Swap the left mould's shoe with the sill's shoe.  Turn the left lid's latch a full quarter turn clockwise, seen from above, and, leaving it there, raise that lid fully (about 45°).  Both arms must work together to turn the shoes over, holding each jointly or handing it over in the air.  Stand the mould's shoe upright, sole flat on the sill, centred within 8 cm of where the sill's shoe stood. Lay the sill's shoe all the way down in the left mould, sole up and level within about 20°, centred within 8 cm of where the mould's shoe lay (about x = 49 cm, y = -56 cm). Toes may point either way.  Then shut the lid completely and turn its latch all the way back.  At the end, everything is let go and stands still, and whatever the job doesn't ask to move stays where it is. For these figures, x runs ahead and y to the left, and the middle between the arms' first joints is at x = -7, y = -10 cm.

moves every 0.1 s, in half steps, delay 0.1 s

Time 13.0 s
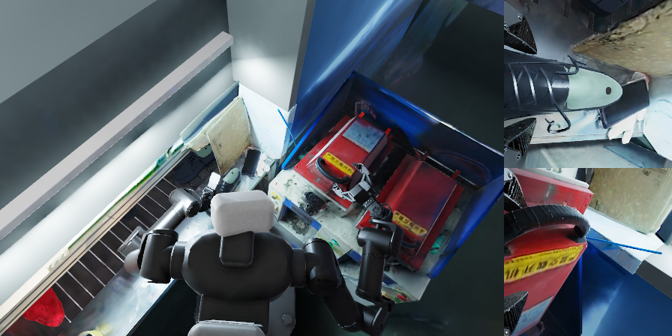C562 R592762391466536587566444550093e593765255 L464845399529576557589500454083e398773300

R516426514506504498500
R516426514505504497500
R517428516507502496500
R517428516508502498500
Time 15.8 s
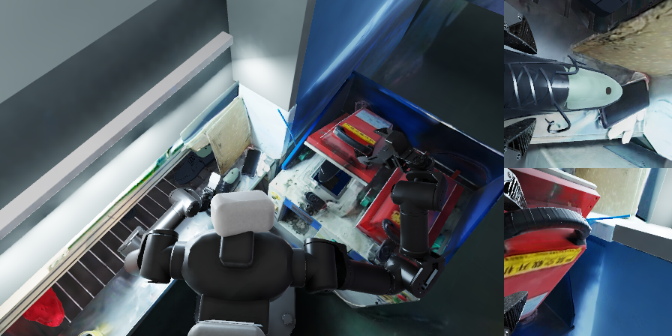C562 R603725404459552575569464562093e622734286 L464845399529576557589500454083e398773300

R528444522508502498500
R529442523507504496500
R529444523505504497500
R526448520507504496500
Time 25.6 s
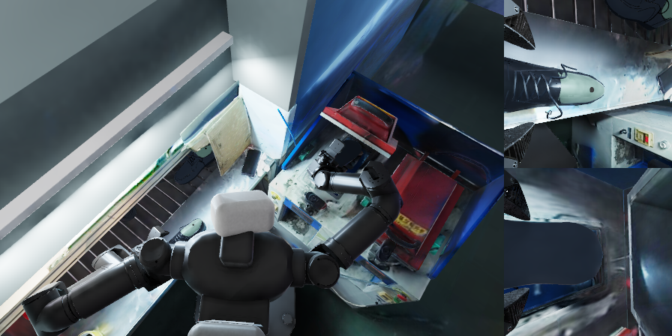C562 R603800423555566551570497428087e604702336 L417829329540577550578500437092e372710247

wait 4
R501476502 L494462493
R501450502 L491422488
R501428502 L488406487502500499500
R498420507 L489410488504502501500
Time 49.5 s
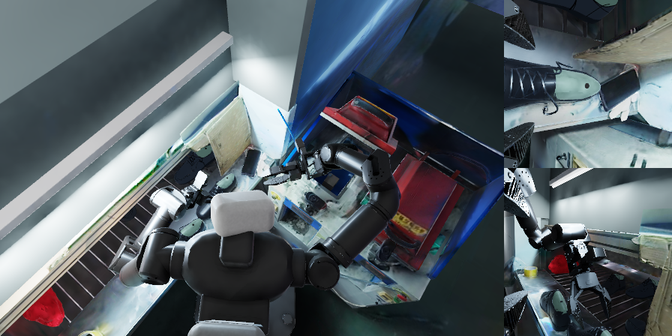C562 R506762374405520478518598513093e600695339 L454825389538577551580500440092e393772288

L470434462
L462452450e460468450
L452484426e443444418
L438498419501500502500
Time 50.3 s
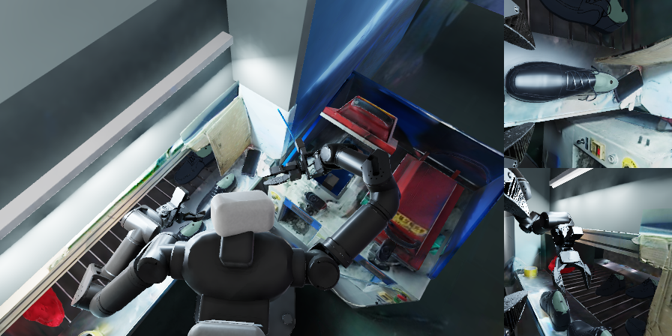C562 R506762374405520478518598513093e600695339 L437814364540575552579500439092e381751257

L436514397497500503500
L436514397497502503500
L438514398
L432518398
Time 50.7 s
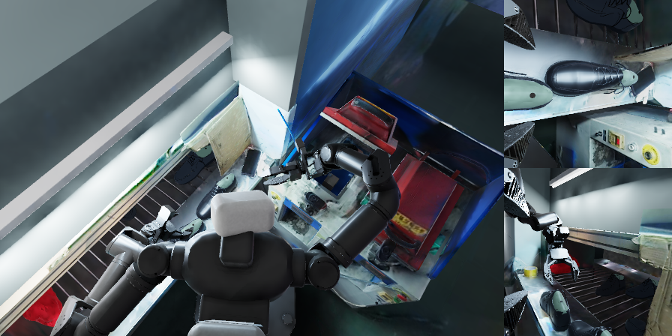C562 R506762374405520478518598513093e600695339 L426815345541575552578501437092e385732236

L432516398
L433516400496498501500
L457512437e523454477
L479508475
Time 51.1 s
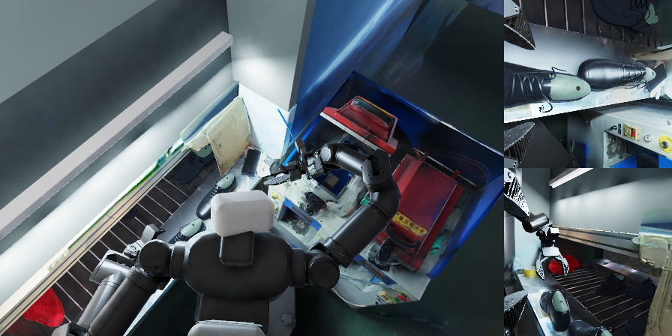C562 R506762374405520478518598513093e600695339 L415817327541576551578500437092e394717224

hold
hold
hold
L503528505
L511558510
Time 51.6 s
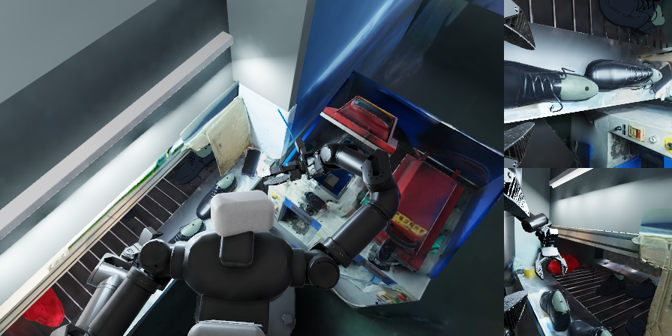C562 R506762374405520478518598513093e600695339 L414819325540576550578500438092e394716224

L515572511
L518570512
L518564514
L518558514
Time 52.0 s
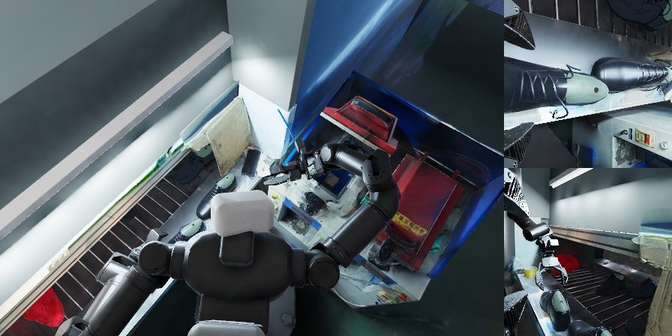C562 R506762374405520478518598513093e600695339 L416831328540576551578501438092e391725228

L516552514
L514548515
L514544515
L514542515
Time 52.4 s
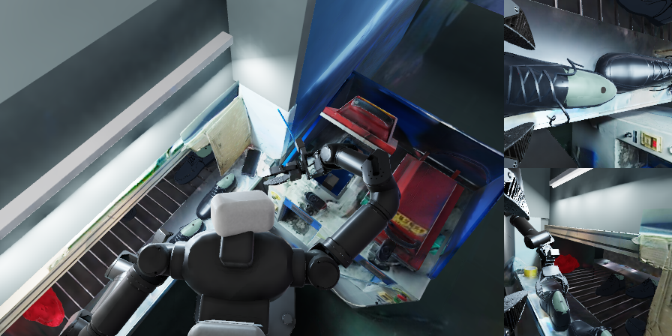C562 R506762374405520478518598513093e600695339 L419841331540576551578500438092e389734233

L508526508500502500460
L502510501500502500460
L499504498500500500460
L501502498500500500460
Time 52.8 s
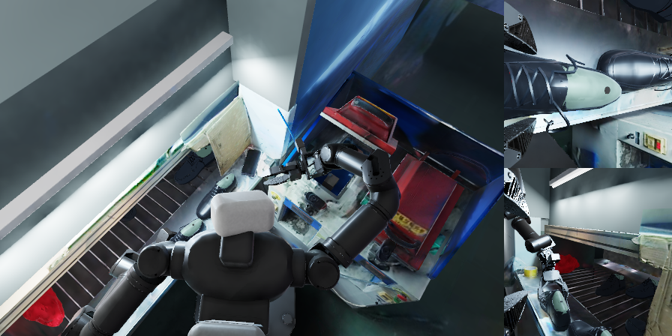C562 R506762374405520478518598513093e600695339 L420845333541576551578500437082e388738235

L501502498498500501460
L499502498498500501460
hold
hold
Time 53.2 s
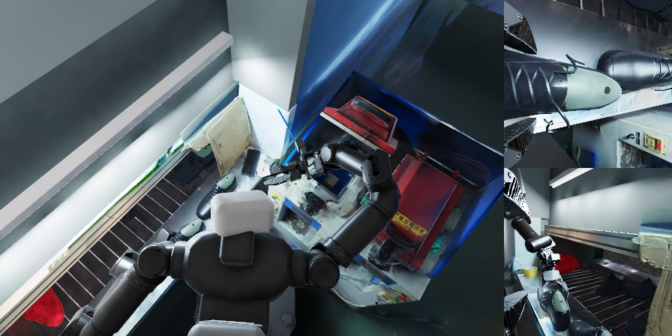C562 R506762374405520478518598513093e600695339 L420845333540576550578500437083e388738235

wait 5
L499468498
L501434498
L506406509
L509398518508502498490
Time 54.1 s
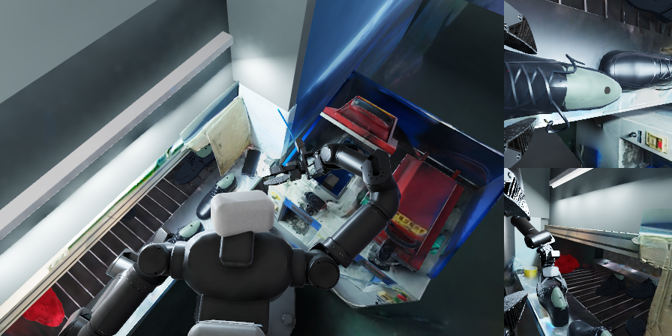C562 R506762374405520478518598513093e600695339 L419839330540578548578499438083e388732233

L504402514506502500490
L503404512
L512404515508504500490
L517406518513506501490
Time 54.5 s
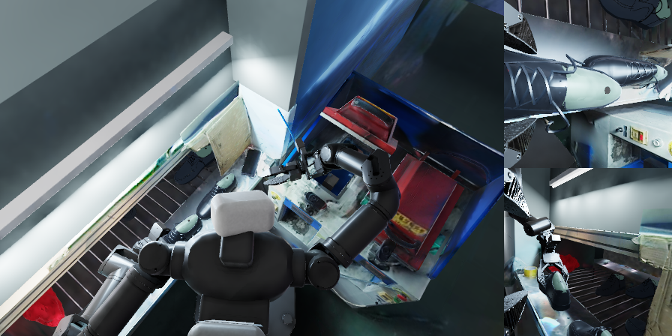C562 R506762374405520478518598513093e600695339 L420822331540578549578500437083e390723228

L526414522521508503490
L536420528530512505490
L552428534539518506490
L563434537545522507490e510484491
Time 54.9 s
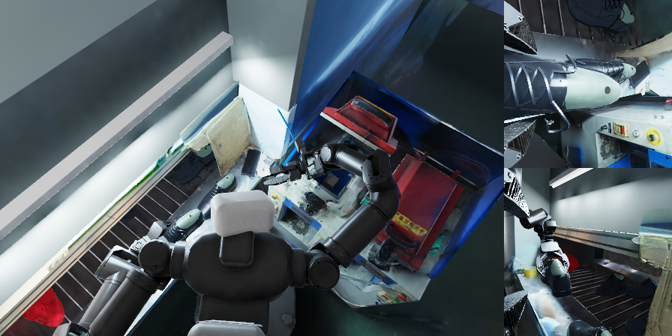C562 R506762374405520478518598513093e600695339 L423809334541573555574509434083e395716224

L576438538549524506490e502500499
L576442538551526507490
L576442538551526505490
L577438542553526505490
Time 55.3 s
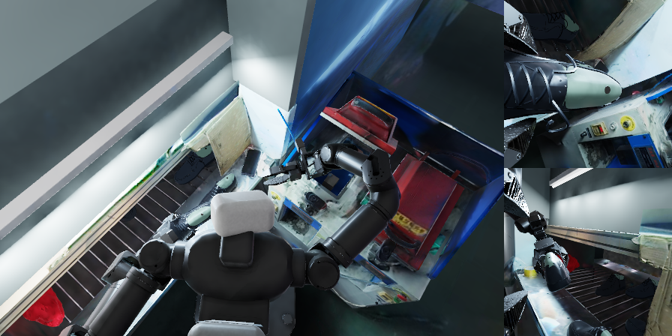C562 R506762374405520478518598513093e600695339 L435798341546556569560537430083e396716223

L577438542553526507490
L579436541555526506490
L580432543555526504490
L579432541555526504490
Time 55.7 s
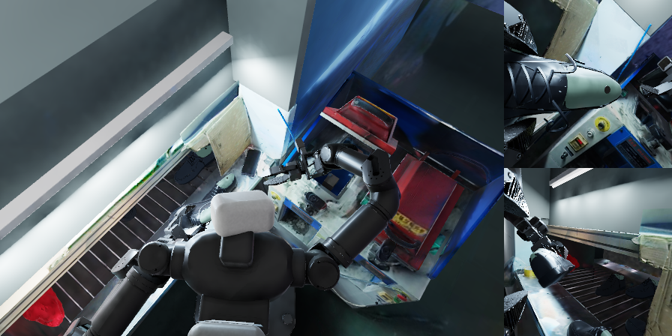C562 R506762374405520478518598513093e600695339 L449789349556534575543566438083e393726227

L577430540555526506490
L576430538555528504490
L576428538555528504490
L578430538555528506490
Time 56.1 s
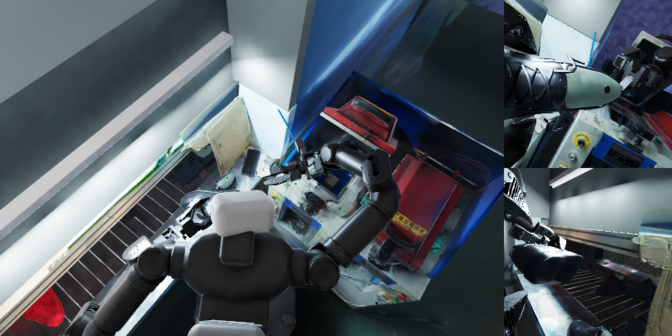C562 R506762374405520478518598513093e600695339 L465778357570509571526589463083e388743239

L577428536555528506490
L575426534555528504490e478562607
L573428535555528504490e483556616
L575430532555528506490
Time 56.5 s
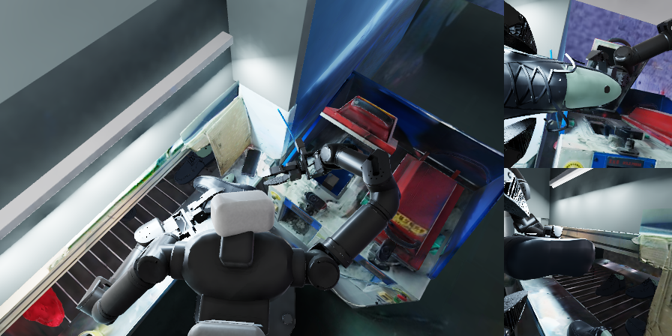C562 R506762374405520478518598513093e600695339 L478769364581493558516598489083e385755255

L546450517533518502490
L516466504513508495490
L503482497503502495490
L503482497
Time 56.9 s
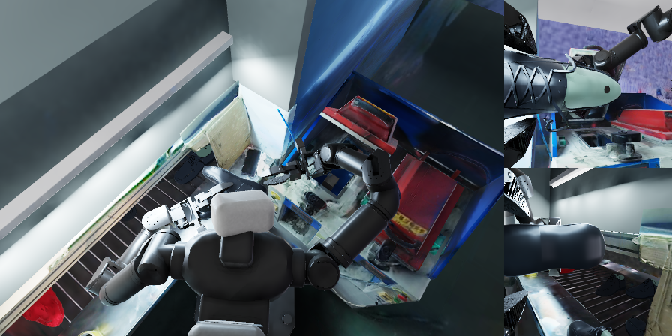C562 R506762374405520478518598513093e600695339 L486762368588485545511599510082e384762270

L503480495
L505478495503502495490
L503478495503502495490
L503478495503502495490
L503478495502502493490
L503478495502502493490
L503478495503502495490
L503478495503502495490
L503478495503502495490
R473498499498500507500 L503478495503502495490
R446494500494498516500 L503478497503502495490
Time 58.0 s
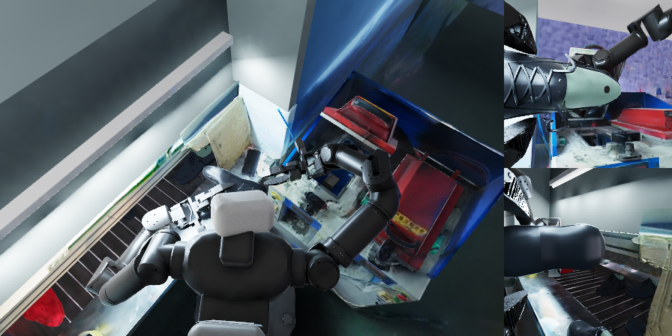C562 R506762374404519478517598513093e599695339 L487762368588486546511599510082e384762270

R434500492495498512500 L501484498
R439508489 L499490498
R444506484 L501492498
R446504483 L501492498
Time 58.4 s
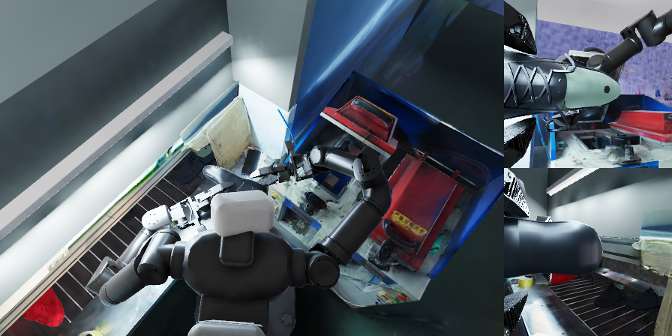C562 R494762373403513478511599511093e595698343 L487761368588485545512599511082e384762270

R453504485 L501492498
R458506482 L501492498
R472506480498496501460 L500492500
R487504481498496499460 L500492500
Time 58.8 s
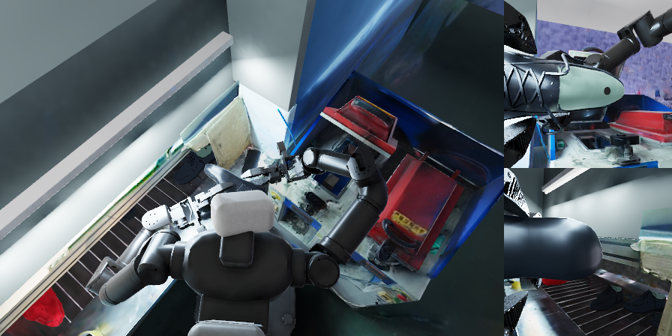C562 R486762373403513479510599511092e593699345 L487761368588485545512599511083e384762270

R494506483499496498460 L502492499
R495506483499494498460 L502488499
R498504484499494498460 L502490499501500496460
R496500485500494500460 L504490501501500496460
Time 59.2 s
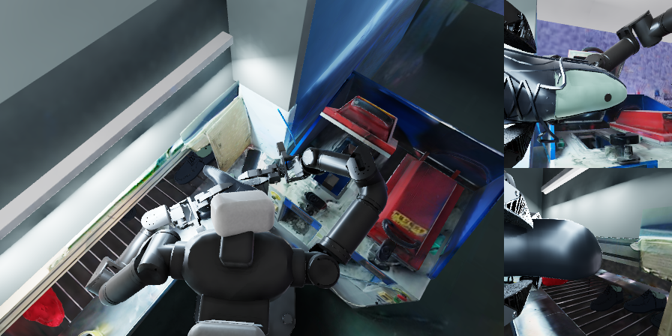C562 R486763373403513479511599511069e593699345 L486761368588485545512599511086e384761270

R494500485500496500460 L502490501501500498460
R494500485499496498460 L501490502
R494502485 L500490500
R494502485 L502492499
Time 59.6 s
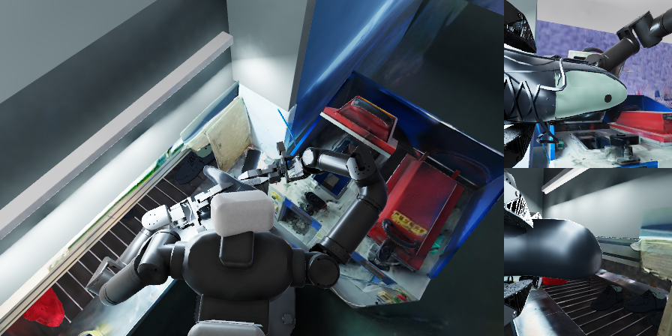C562 R486762373403513479511599511069e593699345 L487761368588484545512599511086e384762270

R494502485 L502492499
R494502485 L502492499
R494502485 L502492499
R494502485 L502492499
R494502485 L502492499
R494502485 L502492499
R494502485 L502492499
R494502485 L502492499
R494502485 L502492499
R494502485 L502492499
R494502485 L502492499
R494502485498496501525 L502492499
R494502485498496501525 L502492499
R494502485498496501523 L502492499
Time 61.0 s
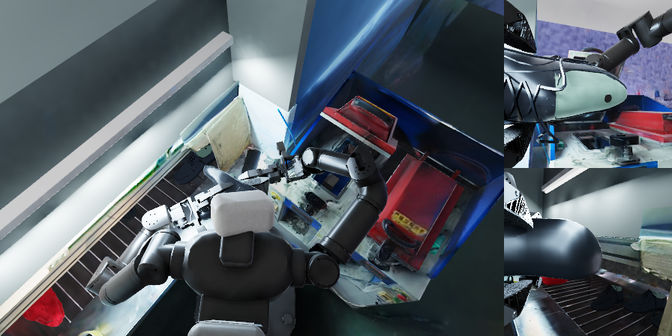C562 R486762373403513479511599511069e593699345 L487761368588484545512599511086e384762270

R496498493500498500512 L501492502
L500494500
hold
hold
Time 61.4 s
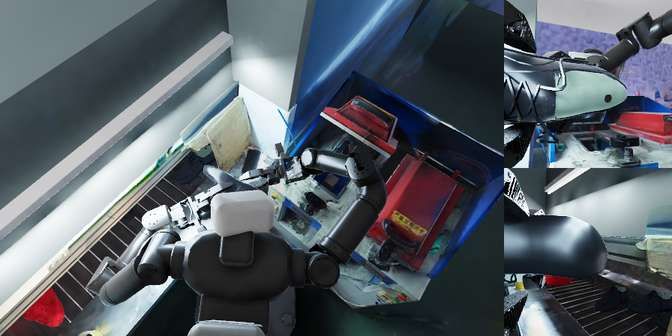C562 R485763371404513477511599510093e592699345 L487760368588484545513599511086e384762270

hold
R511494510
R523492519
R537492523
R546496517
R554498511
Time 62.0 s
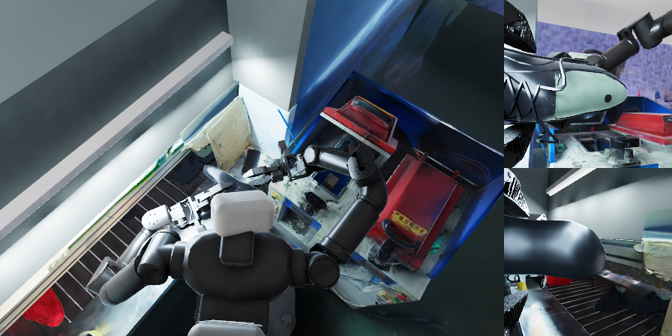C562 R490761373404513476511599511093e593698345 L487760368588483545513599511086e384762270

R557498506
R536498505
R514500505
hold
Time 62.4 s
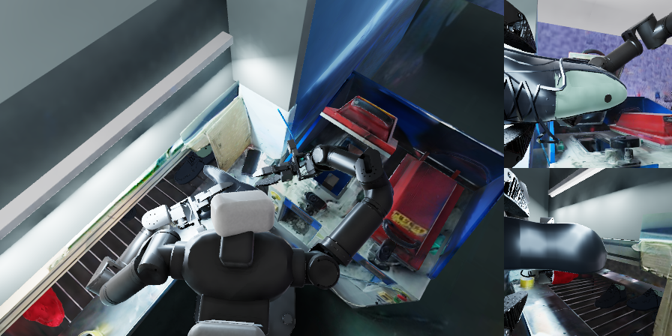C562 R498761374404513477511599511093e597698342 L487760368588483545513599511086e384762270

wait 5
R495496495507504496500
R487490489512510491500
R483482482514512490500
R484482479514510492500
